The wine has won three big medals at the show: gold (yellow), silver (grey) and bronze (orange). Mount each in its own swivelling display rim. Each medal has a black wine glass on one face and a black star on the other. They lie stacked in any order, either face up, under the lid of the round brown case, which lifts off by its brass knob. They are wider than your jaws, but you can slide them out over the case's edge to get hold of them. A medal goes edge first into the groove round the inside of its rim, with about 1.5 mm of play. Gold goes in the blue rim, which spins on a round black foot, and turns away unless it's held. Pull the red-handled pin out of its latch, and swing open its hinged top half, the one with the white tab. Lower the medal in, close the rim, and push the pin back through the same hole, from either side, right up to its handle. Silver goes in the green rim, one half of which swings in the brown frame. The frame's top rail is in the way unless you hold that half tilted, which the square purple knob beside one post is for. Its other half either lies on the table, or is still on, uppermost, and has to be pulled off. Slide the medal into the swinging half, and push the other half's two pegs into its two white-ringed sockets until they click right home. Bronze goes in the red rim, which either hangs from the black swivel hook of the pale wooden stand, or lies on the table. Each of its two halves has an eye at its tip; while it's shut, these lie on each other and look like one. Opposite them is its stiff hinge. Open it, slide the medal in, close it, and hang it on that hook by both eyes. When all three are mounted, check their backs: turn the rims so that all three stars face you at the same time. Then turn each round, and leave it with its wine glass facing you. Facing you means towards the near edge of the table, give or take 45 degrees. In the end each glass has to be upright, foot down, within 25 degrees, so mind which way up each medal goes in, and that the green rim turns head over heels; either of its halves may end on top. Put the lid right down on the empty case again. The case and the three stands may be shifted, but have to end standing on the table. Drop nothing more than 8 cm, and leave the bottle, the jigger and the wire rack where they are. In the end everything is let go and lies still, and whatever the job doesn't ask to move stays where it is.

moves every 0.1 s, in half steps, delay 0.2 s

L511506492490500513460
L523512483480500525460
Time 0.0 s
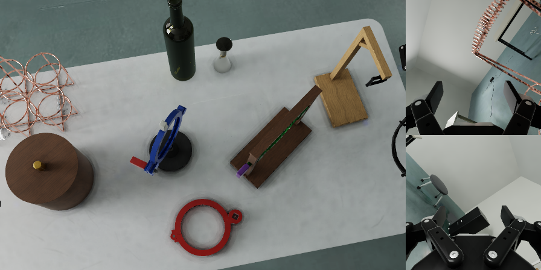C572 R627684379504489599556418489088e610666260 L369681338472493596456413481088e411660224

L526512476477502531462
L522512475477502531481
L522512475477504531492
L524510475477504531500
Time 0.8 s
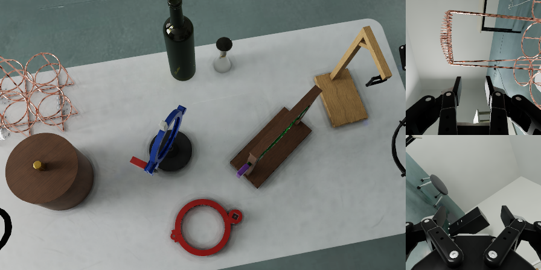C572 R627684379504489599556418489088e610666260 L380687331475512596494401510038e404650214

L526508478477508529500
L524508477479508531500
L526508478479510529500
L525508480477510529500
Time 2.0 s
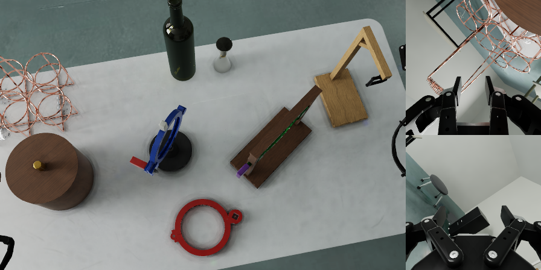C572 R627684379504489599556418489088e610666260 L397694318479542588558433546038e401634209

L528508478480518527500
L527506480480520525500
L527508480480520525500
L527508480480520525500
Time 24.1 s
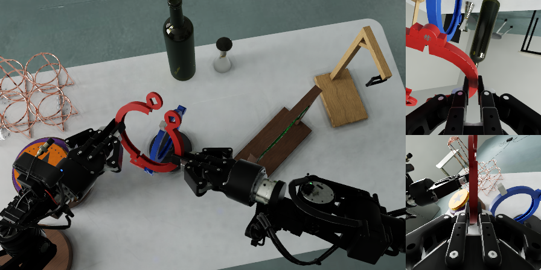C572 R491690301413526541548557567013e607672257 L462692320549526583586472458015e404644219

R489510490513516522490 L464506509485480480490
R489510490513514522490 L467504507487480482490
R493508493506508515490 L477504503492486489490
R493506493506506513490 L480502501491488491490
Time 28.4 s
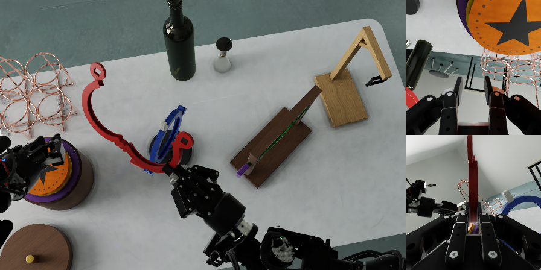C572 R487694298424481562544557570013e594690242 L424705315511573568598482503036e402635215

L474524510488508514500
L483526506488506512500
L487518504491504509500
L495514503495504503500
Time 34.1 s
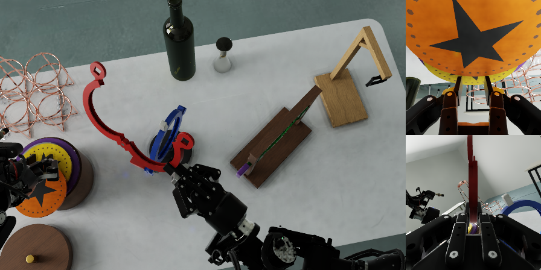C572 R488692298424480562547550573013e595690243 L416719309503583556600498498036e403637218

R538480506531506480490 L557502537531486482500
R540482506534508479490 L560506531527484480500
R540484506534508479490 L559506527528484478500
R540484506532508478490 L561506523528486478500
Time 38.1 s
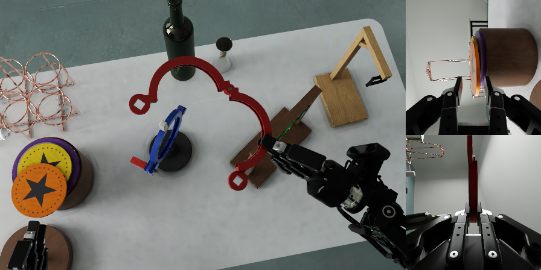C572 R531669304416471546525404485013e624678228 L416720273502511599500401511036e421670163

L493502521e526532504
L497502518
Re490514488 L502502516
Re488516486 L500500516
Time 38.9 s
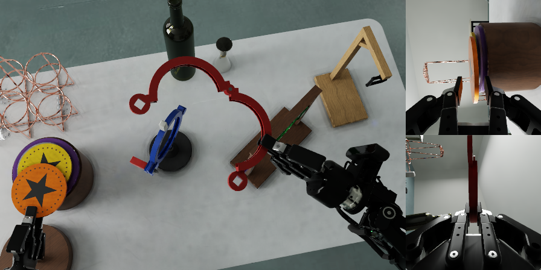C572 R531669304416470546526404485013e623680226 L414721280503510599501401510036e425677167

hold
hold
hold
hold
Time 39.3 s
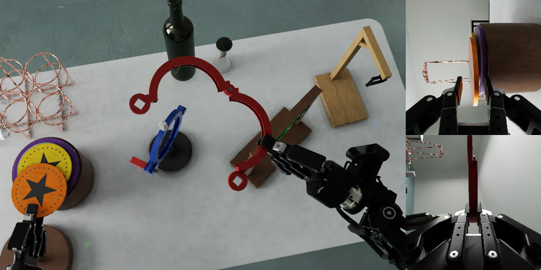C572 R531669304416470546526404485013e622680226 L414721281503510599501400510036e426679168

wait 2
L500492500500500500464
L500486500500500500464
L498488500500500500477
L498496500500500500494
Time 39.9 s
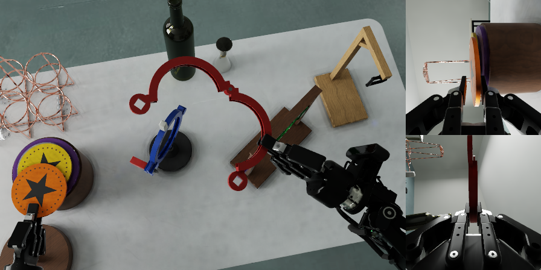C572 R531669304416470546526404485013e622681226 L414720281503510600500400510015e426679168

L498498500502500500494
L500498500502500500494
hold
hold
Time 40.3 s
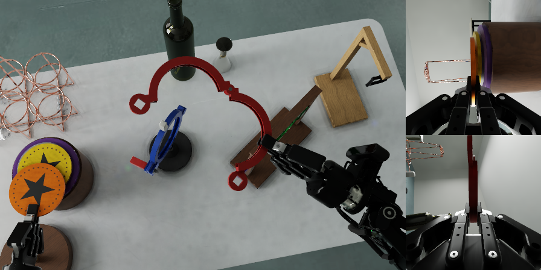C572 R531669304416470546526404485013e622681226 L414720281502510600501400510007e426678167

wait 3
L500472488498500498494
L502448476
L515446480492508487494
L532458491484512473494
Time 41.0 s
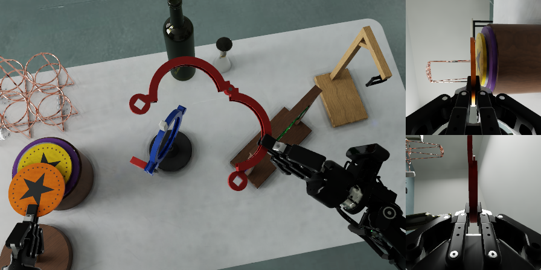C572 R531669304416470546526404485013e622681226 L414716280502509600499400509007e425676165

L540464502482514471494
L544472507480514471494
L541474508480514471494
L543472510480512471494
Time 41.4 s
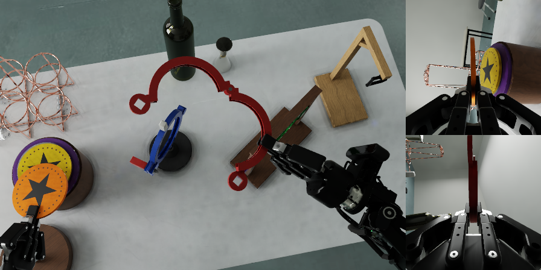C572 R531669304416470546526404485013e622681226 L420708279512518598480404520007e421667161

L543474510480512471494
L543474510480512473494
L539472512478510474494
L541472512478510474494
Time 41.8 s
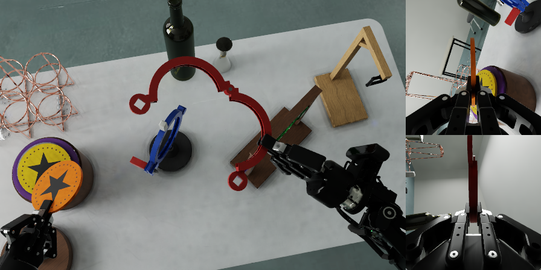C572 R531669304416470546526404485013e622681226 L429703281525528593460415536007e415661163

L543472512478510474494
L541470512476508474494
L541468512476508474494
L541468512475508476494
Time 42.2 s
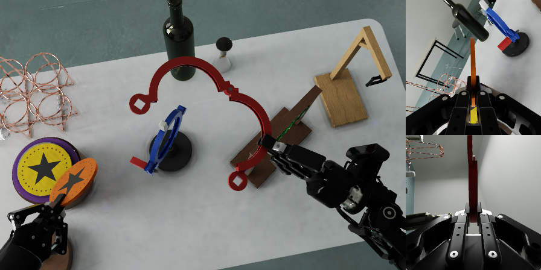C572 R531669304416470546526404485013e622681226 L438698283537537585446434552007e410656169

L539468512475506476494
L539468510475506476494
L539468510475506478494e477464545
L535468511477506480494e477460547
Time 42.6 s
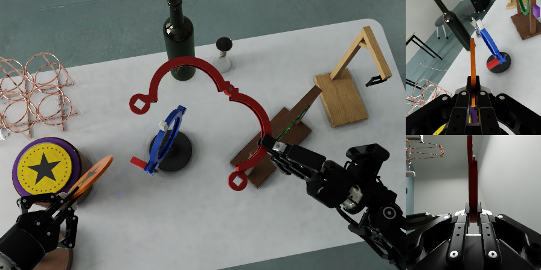C572 R531669304416470546526404485013e622681226 L446693285548544576437457565007e405652176

L513480508487504494494
L499490506
hold
hold
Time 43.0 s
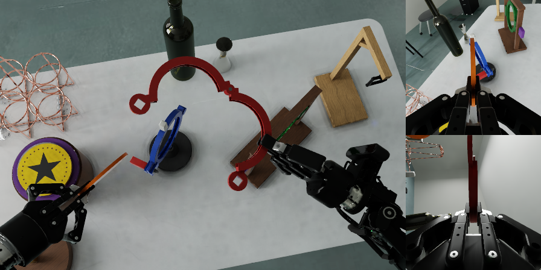C572 R531669304416470546526404485013e622681226 L452688287556547568435473571007e402647183

hold
R479482495509510505490 L510480503494498485494
R457462488519518511490 L523458509490496470494
R443448477522520517490 L528442516491496466494
R440444479525522520490 L528440516489498466494e494492523
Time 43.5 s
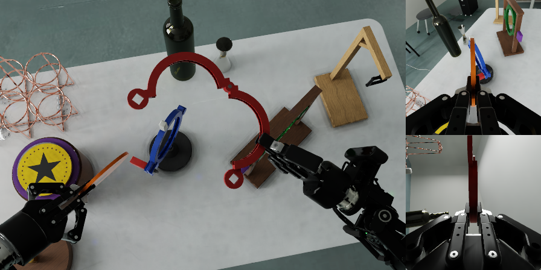C572 R528667304419467549526406479013e619683225 L454686287558546567433481571007e402647184

R440442479525522522490 L526436518487498466494e494486527
R440442481525522522490e408546496 L522440517487500468494
R448450484522520517490 L524438518487500468494
R456458485518516517490 L526438516485502465494
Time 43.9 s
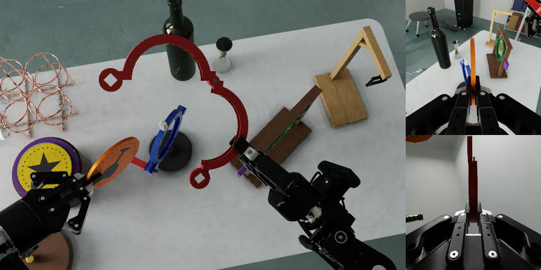C572 R517657300432449553531415457013e606692224 L460674290567536564429506571007e401647188

R477476492509508509490 L526436516485502465494
R490490499e503496523 L526436516485502465494e497492534
Re519490525 L526436518485504467494e497482536
L519436519484504471494
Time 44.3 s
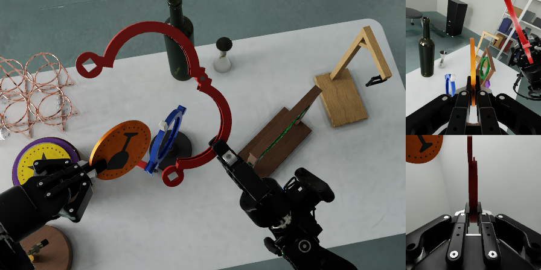C572 R510651298442439554533422447013e595696224 L465662292576526560435533569007e401650194

L522432517482506471494
L526436516480508469494
L526436516482508469494e502484541
Re512492516 L526442514482508471494e501474536
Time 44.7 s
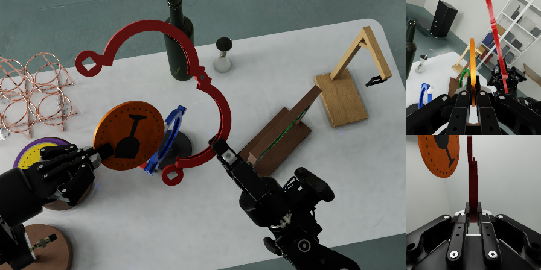C572 R510651298442439553533422446013e597695227 L470650295583516554448556564007e401648202

Re513492518 L512458512490504484494
L519472509494504489494
L527482506490506486494
L532482505490506484494e501482518
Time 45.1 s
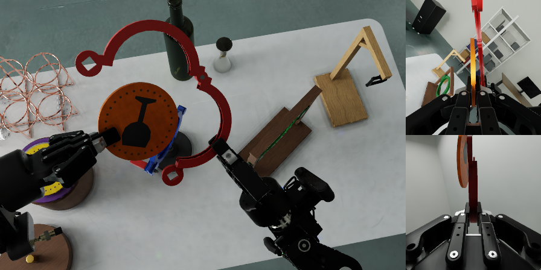C572 R510650298442439553533422446013e598695228 L475640297587507548461571559007e401646208

L522486503494504489494e498476512
L514490500
L514498500
L514506500
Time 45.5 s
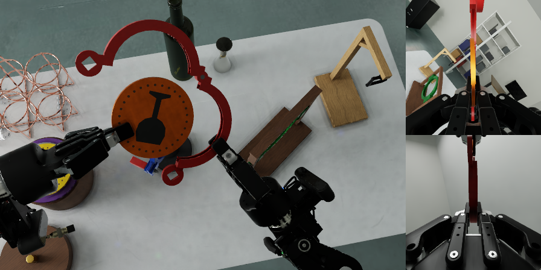C572 R510651298442439553533422446013e598694228 L480638298589503545470577556007e402644211

Re506494511 L514504498e500486502
Re508494511 L514504498e498482502
L512500498
L510498498
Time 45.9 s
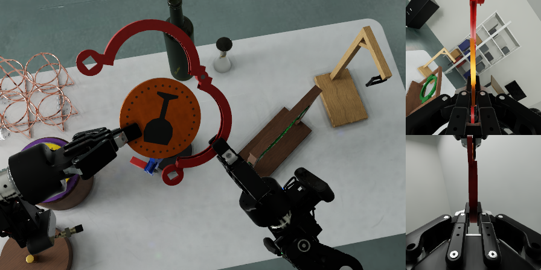C572 R510651298442439554533422446013e599694229 L482639298589503545470578555007e402643212

L506500499
hold
hold
hold
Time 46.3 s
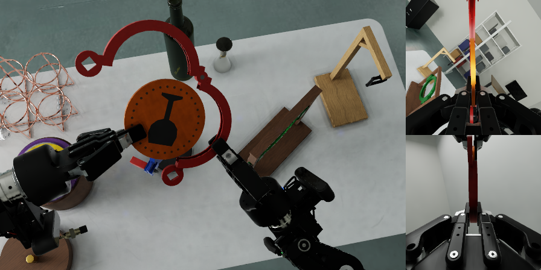C572 R510650298442439553533422446013e599694230 L484639298589503545469577556007e402642212

hold
L502502500499502496494
L504504503499506494494
L508508503499504496494
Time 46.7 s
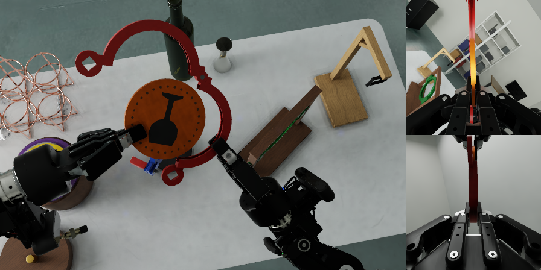C572 R510651298442439553533422446013e599694230 L484639298589502545470577556007e402642212

L512506502
L512504498
L512506498
L514508498e499492504
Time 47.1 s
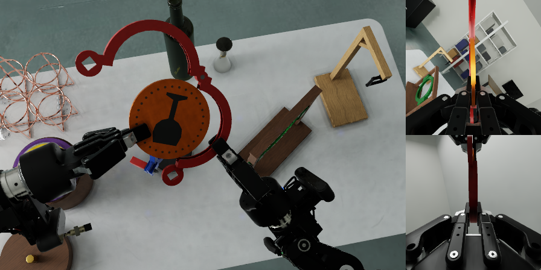C572 R510651298442439553533422446013e599694230 L486640298590500543473578556007e402644214

L512506498e499490504
L510502498
L510502499
L510504499
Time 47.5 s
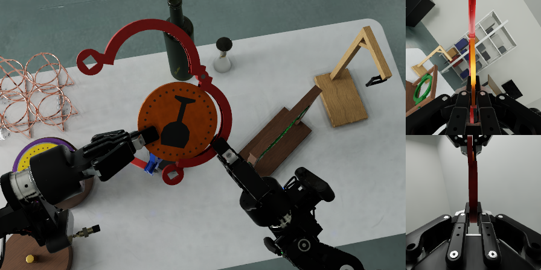C572 R510651298442439554533422446013e599694230 L488642298590500543473578556007e403643215

L512504498
L514506498
L512506498
L506504499
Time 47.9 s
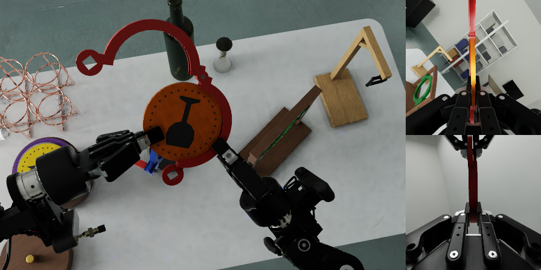C572 R510651298442439554533422446013e599694230 L490642298590500543473578556007e403644215

hold
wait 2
L500500500500500498530
L500500500500500498530
L500500500500500500523
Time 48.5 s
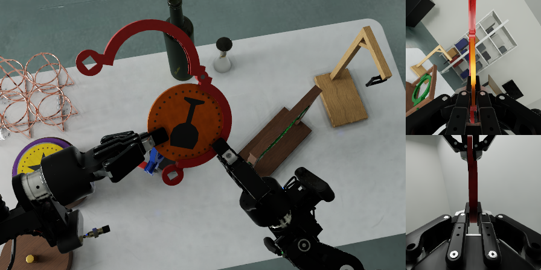C572 R510651298442439553533422446013e599694230 L492643297590500543473578556010e403644216

L500500500500500500506
hold
hold
hold
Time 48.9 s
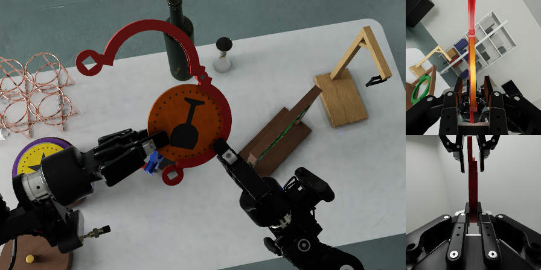C572 R510651298442439553533422446013e599694230 L492643297590500543474578556035e403644215

L475500488
L453500477
L446506484509496507500
L451510493516492515500
R512522502488490498490 L470504498511494510500
R522546503477480494490 L488500498
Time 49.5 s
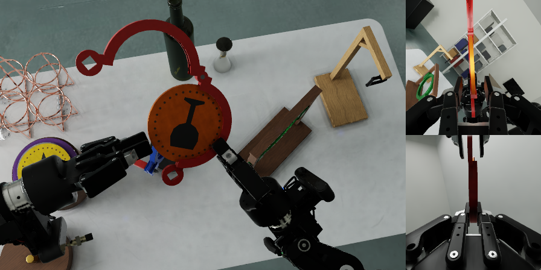C572 R510651298442439553533422446013e600693230 L484643294590500543471575560035e401642210

R542556504473478492490
R552552502471476492490
R561546499471478492490
R566542494473478492490e568462466
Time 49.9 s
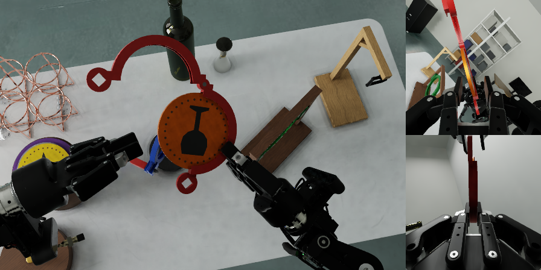C572 R515658298433449553538414465013e608690228 L482644294589502545468572561036e401640208

R545528495482488495490e537480469
R547526495480488497490 L497506506513496508500
R556526488474480498490 L494510511524492518500
R545522497484488496490 L497506508516494513500
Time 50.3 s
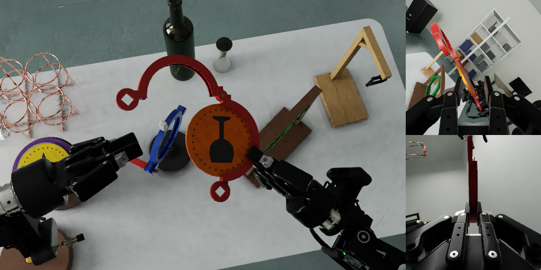C572 R525665297424460551538409486013e620684223 L481644294589502546467571563036e401640208

R539524494482486495490e527474480 L497508510518496513500
R550524489472480498490e533464481 L496516516526494518500
R552532492468480495490 L495516518529494521500
R542536490471478494490 L498518516529494521500e503520505
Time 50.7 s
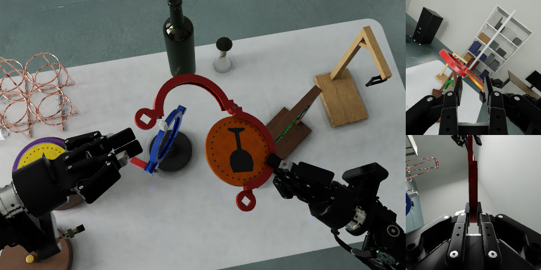C572 R534669295417468546539408506013e627676221 L480646297586504550456555571036e401641207

R526534492471476492490 L498520516529496521500e503522505
R515534496471476492490 L498524516527498520500
R502534500475476492490 L496522516527498522500
R493536503475476492490 L494522515527500522500
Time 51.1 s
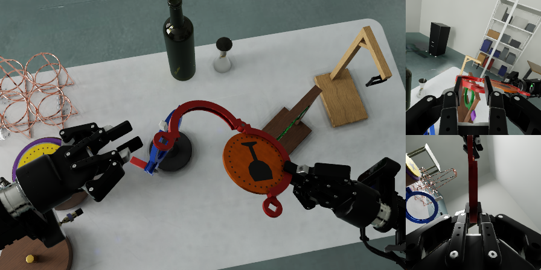C572 R541676293409481537532411533013e633668222 L479650300584506555446530579036e401643208

R493516505486486496490 L494522515529502523500
R499498506 L494522515529502523500
R502496502 L496522514527502522500
L496524512527504522500
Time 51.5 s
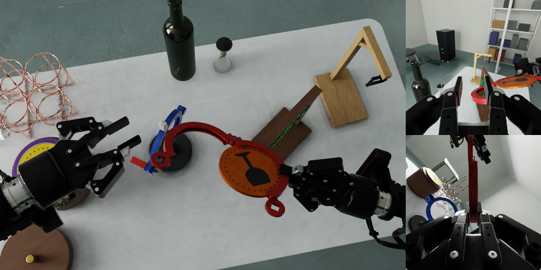C572 R540682293404489527523416549013e634664229 L477654303582509556444502583036e401645209

L495524509527506522500
L494524511527506522500
L495524509527506522500
Re503490507 L495524507527508524500e502490514
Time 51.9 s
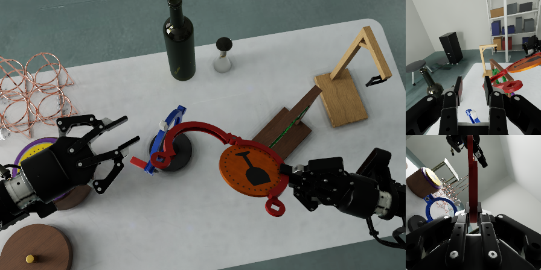C572 R540682293404489527523416549013e634664229 L476659306582512556448476582036e402646211

Re503488509 L497522506527510524500e502484516
L493516507529510525500
L495516505527512524500
L500520502525514524500
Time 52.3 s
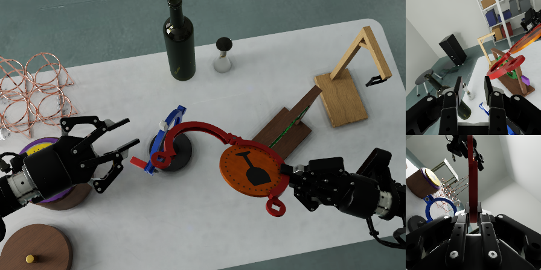C572 R540682293404489527524416549013e634663230 L475664307584516553460451578036e403645214

L502518500525516524500
L502518498523516524500e505476521
L507514497521516523500e505468523
L506506499525518524500
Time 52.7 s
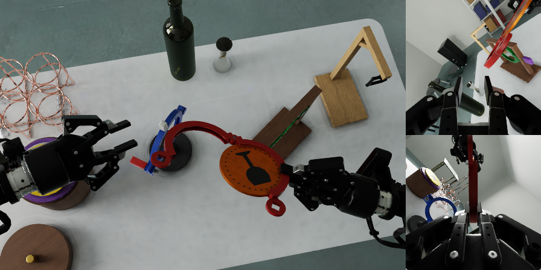C572 R540682293404489527524416549013e634663230 L474669306586522547479432570036e404645217

L512502498523520524500
L519508493519520523500
L529504492519522523500e510470528
Re503490507 L536504491519524523500e513464532
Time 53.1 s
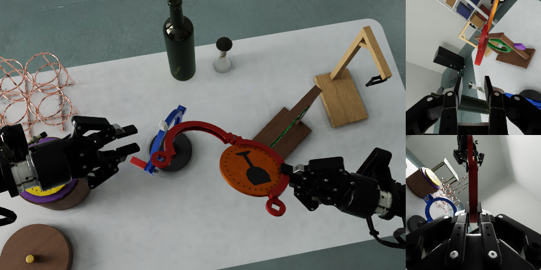C572 R540682293404489527524416549013e634663230 L476671305587531539501420560036e405641221

Re503488509 L540498502516518517500
L539502510507508507500
L535512509502504502500
L527508506
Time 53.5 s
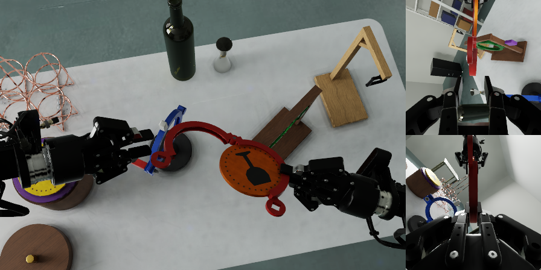C572 R540682293404489527524416549013e634662231 L483672304587539532520415549036e407637226

L521508505e510482516
L518508505e508478513
L517498507
L517500507
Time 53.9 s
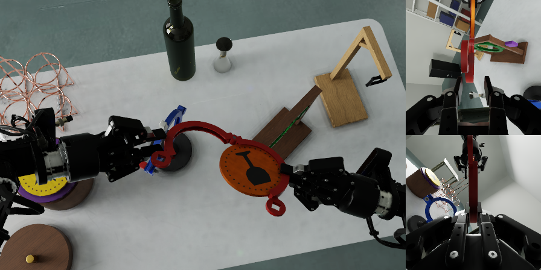C572 R540682293404489527524416549013e634662231 L487675305587540531521415549036e409636229

L515506506
L513506506
L510506503
L506504503e503488507
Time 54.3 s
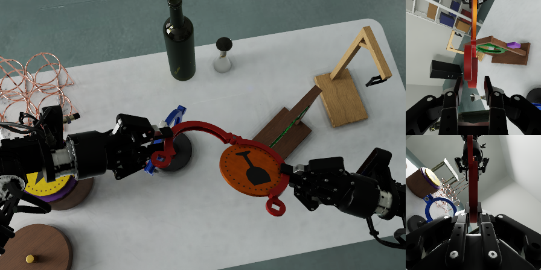C572 R540682293404489527524416549013e634661231 L490675306587539530521415548036e410635231

Re501492506 Le503488505
Re501492506 L502494502
L502496502
hold
